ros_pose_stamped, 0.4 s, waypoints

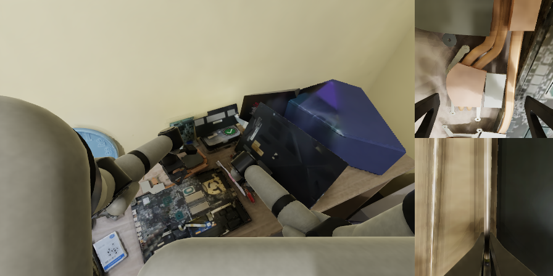R 502 -143 17, 33 -38 -86, 45 -74 50, 5. L 523 193 23, -8 -5 -100, -82 -56 9, 89. Base. Camera 63 62 703, 70 0 -72, 0 -100 0
right_pose: {position: {x: 0.5018, y: -0.1430, z: 0.0173}, orientation: {x: 0.926, y: 0.272, z: 0.106, w: 0.238}}
right_gripper: {position: 0.0046}
left_pose: {position: {x: 0.5228, y: 0.1928, z: 0.0227}, orientation: {x: 0.884, y: -0.465, z: -0.022, w: 0.039}}
left_gripper: {position: 0.0892}
base: {forward: 0.0000, left: 0.0000, turn_left: 0.000}

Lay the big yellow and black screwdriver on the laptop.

right_pose: {position: {x: 0.4877, y: -0.1342, z: 0.0467}, orientation: {x: 0.928, y: 0.272, z: 0.104, w: 0.231}}
right_gripper: {position: 0.0000}
left_pose: {position: {x: 0.5228, y: 0.1930, z: 0.0227}, orientation: {x: 0.884, y: -0.465, z: -0.022, w: 0.039}}
left_gripper: {position: 0.0900}
